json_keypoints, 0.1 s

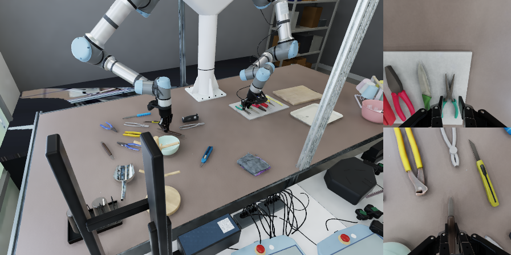R 405 -508 31, 0 0 -100, -62 78 0, 17. L 415 90 41, -34 0 -94, 1 -100 0, 36. Camera 1445 -870 789, -74 38 -56, 45 89 0
{"right": {"points": [404.8, -508.3, 151.4, 416.3, -522.6, 31.3, 393.0, -493.3, 31.5]}, "left": {"points": [455.8, 90.7, 154.1, 415.4, 62.1, 41.2, 414.9, 118.5, 41.2]}}

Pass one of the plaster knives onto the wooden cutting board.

{"right": {"points": [402.0, -498.9, 195.4, 408.0, -506.4, 75.4, 395.6, -490.8, 75.4]}, "left": {"points": [452.0, 87.2, 197.5, 411.7, 55.5, 84.5, 411.2, 118.2, 84.5]}}
